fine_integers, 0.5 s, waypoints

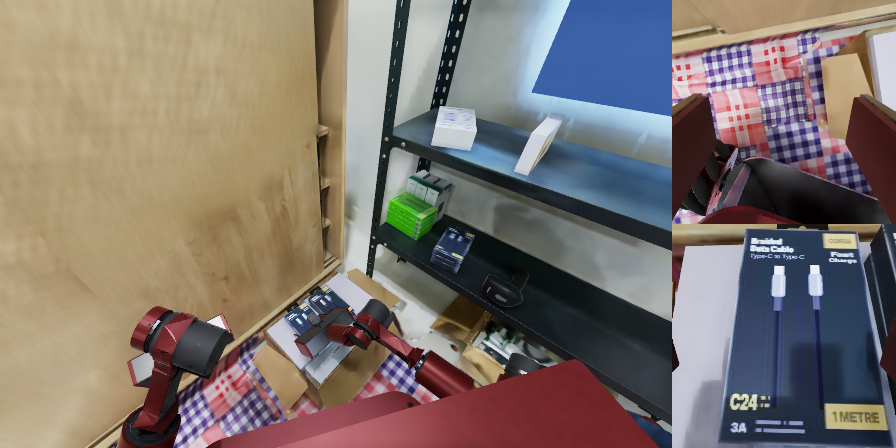R 549 -39 278, 60 34 -73, 49 -87 0, 92. L 426 216 473, 32 12 -94, 36 -93 0, 59. Base. Head -14 40. Camera 89 -14 1087, 74 -18 -64, -24 -97 0
54888,-3924,27783,-26669,-7057,-10560,9200,42612,21646,47271,-29798,-5551,-5305,5939,0,0,0,-2433,6985

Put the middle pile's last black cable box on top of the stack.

55528,-5109,27369,-26902,-6689,-10572,9200,42618,21674,47266,-29778,-5540,-5302,5966,0,0,2,-2417,6971
